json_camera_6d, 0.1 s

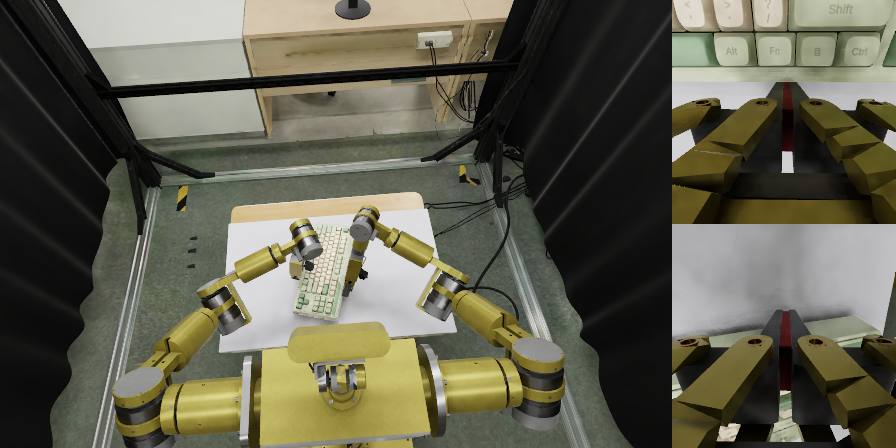R 35 239 1336, -18 77 62, -17 59 -79, 0. L -138 189 1377, -11 52 85, -20 82 -53, 0. Camera 1312, -2 -51 -86
{"right": {"position": [0.035, 0.239, 1.336], "rotation": [0.969, 0.246, -0.027, -0.172, 0.594, -0.786], "gripper": 0.000}, "left": {"position": [-0.138, 0.189, 1.377], "rotation": [0.973, 0.229, -0.017, -0.202, 0.823, -0.531], "gripper": 0.000}}

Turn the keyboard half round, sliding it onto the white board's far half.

{"right": {"position": [0.015, 0.240, 1.335], "rotation": [0.921, 0.376, -0.100, -0.309, 0.549, -0.776], "gripper": 0.000}, "left": {"position": [-0.141, 0.166, 1.388], "rotation": [0.925, 0.368, -0.091, -0.363, 0.793, -0.488], "gripper": 0.000}}
